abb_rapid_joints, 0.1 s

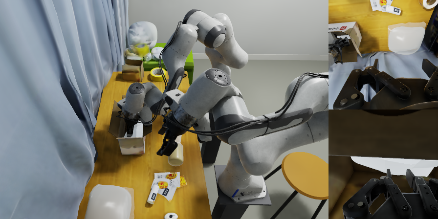R joints 49 31 -15 -117 -4 156 35, 534 41 57, 21 -2 -98, -6 100 -3, 36. L joints 1 -63 7 -160 4 126 5, 347 355 401, 47 1 -88, 1 100 2, 87. Camera 319 837 1084, 2 -69 -72, -100 -3 0
T_ROB_R: MoveAbsJ [48.7,30.7,-14.8,-117.3,-3.6,155.8,34.9], vmax, fine, tool0;
T_ROB_R: g_MoveTo 36.2;
T_ROB_L: MoveAbsJ [1.5,-63.0,7.0,-160.4,3.5,125.8,5.0], vmax, fine, tool0;
T_ROB_L: g_MoveTo 87.5;

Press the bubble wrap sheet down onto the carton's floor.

T_ROB_R: MoveAbsJ [46.9,33.2,-12.9,-117.3,-1.5,159.4,34.4], vmax, fine, tool0;
T_ROB_R: g_MoveTo 35.5;
